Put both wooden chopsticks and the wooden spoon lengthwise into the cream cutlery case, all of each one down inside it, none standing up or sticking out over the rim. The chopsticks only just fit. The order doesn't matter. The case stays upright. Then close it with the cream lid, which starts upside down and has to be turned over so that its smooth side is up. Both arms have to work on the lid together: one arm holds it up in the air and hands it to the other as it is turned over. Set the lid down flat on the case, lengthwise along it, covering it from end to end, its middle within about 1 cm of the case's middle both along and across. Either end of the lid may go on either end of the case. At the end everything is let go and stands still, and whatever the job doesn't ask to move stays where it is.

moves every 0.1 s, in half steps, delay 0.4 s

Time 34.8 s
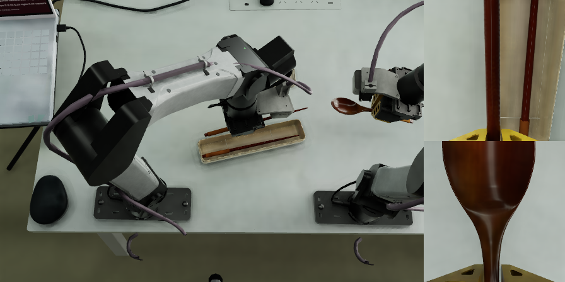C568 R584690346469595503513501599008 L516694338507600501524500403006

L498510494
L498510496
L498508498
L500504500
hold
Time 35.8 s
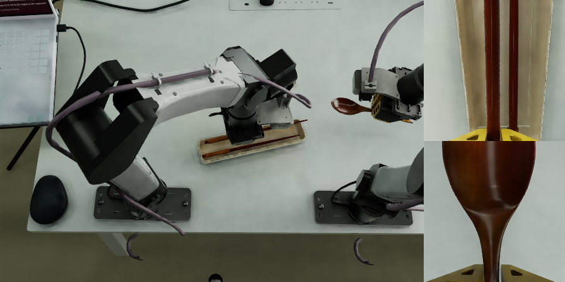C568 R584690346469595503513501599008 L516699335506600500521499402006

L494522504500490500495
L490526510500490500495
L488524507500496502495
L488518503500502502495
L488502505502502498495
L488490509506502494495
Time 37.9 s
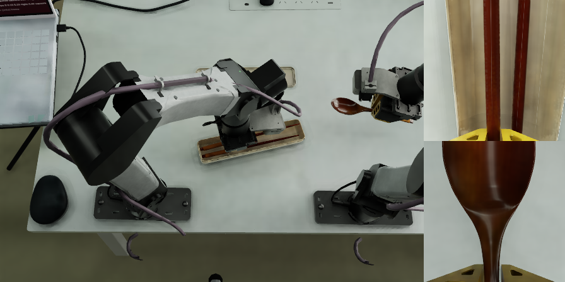C568 R584690346469595503513501599008 L514705334507600501524499403006

hold
hold
hold
hold
hold
L501482516506498498500
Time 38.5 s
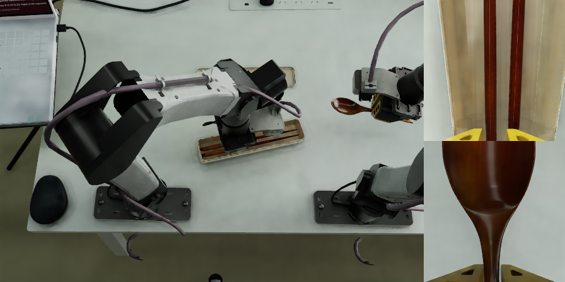C568 R584690346469595503513501599008 L514706334507600500523499403012

L503466530512496495500
R484498495502500494493 L506442534514494493500
R468494490507500488493 L512420537516494491500
R451498486505498488493 L510406549514496495500
R445508479498500490493 L503404556510498500500
R443518477492502494493 L498418574510502502500
R443520477492504494493 L498438586512504505500
R443518479492504494493 L490460590510508510500
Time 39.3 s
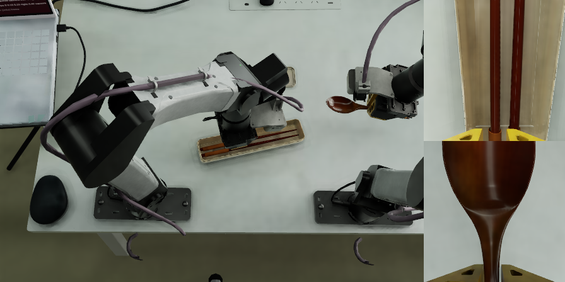C568 R580687347472596507509495599008 L514700335506600501523500403012

R443518479492504494493 L488470590509510512500
R442512491492506494493 L486474591509510512500
R440506501494506494493 L484476593509510512500
R440506501496506492493 L482478593507510512500
R438504503498506492493 L480478591507510512500
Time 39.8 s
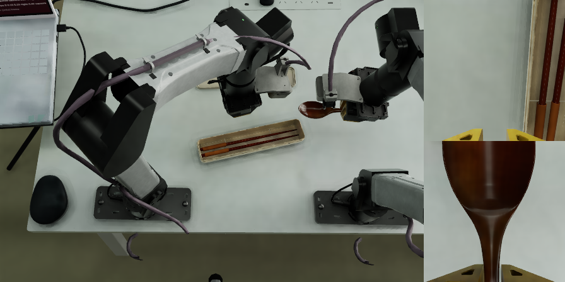C568 R565687345474596507501493600008 L514687348503600504523503403012

R438500503500506492493 L478478589507510512500
R440500503500506494493 L478478587509510512500
R438502503500506494493 L478478581509508512500
R438502501500506492493 L476480577507508512500
R440502501502504492493 L490510544498512510500
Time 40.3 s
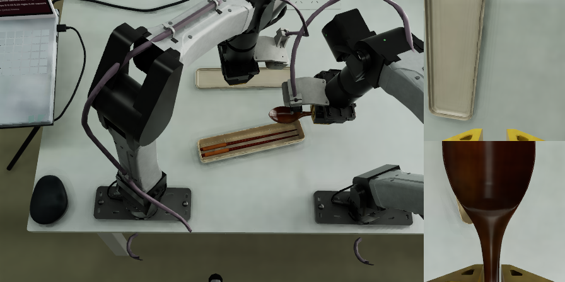C568 R551688343476597505495494600008 L512685364496600505517506402012

R444502503502504494493 L503540512490516508500
R462502506502506494493 L506542494488514505500
R464504508502506494493 L502538494488510505500
R460506508504504494493 L500536496490510506500
R464520494498496494493 L502534498492508506500
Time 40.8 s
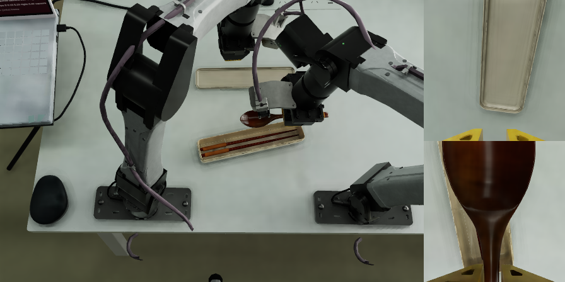C568 R536688342478598504490494599008 L510685376489599506510507401012

R479530483494492492493 L502526498494506504500
R491536478490492492493 L502518500
R495534478490492494493 L502514502
R495534482492492494493 L502514500
R495536482492492494493 L502516498
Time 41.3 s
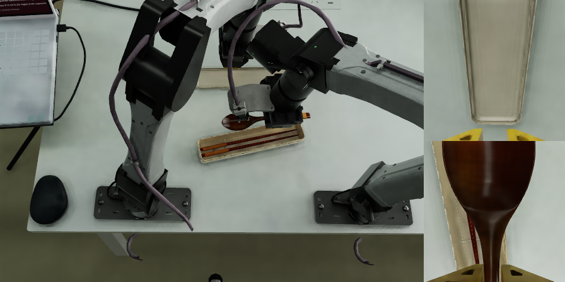C568 R528689340480598503487494599008 L509692376485599499504499400012

R495536484492492494493 L500516498
R501532484492496494493 L500514500
R505532486494496494493 L500510500
R507536486494496494493 L500508500
R509536488494498494493 L500508500
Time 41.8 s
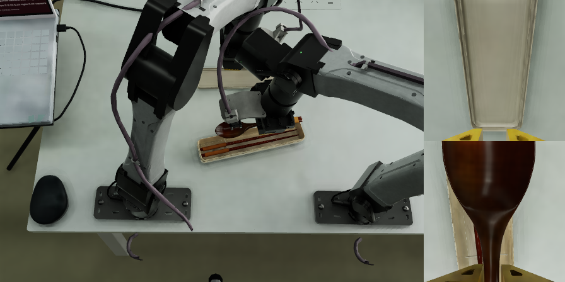C568 R525692338481598501482496598008 L510693376485599499503499400012

R511534488492498492493 L500508500
R511532488494498494493 L500508500
R509530488494498494493 L500508500
R511526486494498494493 L500508500
R511524488494498494493 L500506500
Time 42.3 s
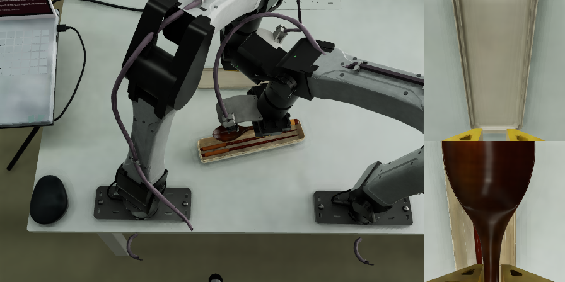C568 R524694338481598500481496598008 L510694376484599499503499400012

R511524488494498494493
R511524488494498494493
R511524488494498494493
R511522488494498494493
R511522488494498494493
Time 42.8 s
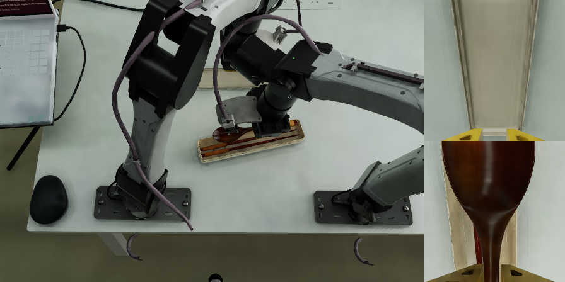C568 R523695338481598500481496598008 L510695376484599498503499400012

R508518490494498494493
R506514492496498496493
R506514492
R506512492
R506512492
R506512492
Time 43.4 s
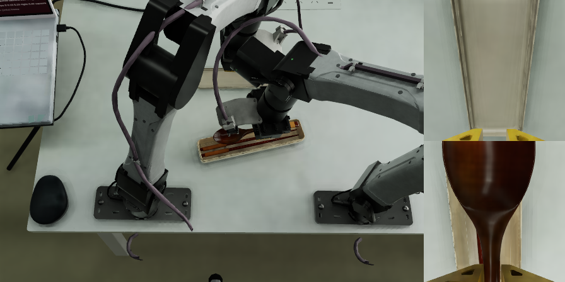C568 R524697337482598499481497598008 L510695376484599498503499400012

R506512492
R506512492
R504510494
R502508496
R502504498
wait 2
R510512510502508498493 L500506500500500500540
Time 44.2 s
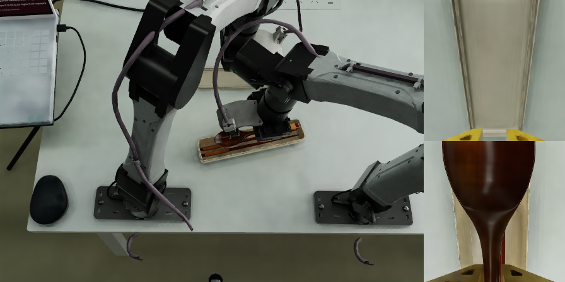C568 R525698337484599498480499598008 L510695376484599498503499400012

R517524521504516494493 L500512500500500500540
R519528521502518494493 L498522498498500500540
R517528519502516494493 L496528496498500500525
R512524511504506496493 L496534496498500500514
R504522502504498496493 L496538496
R504520502504496496493 L496538496
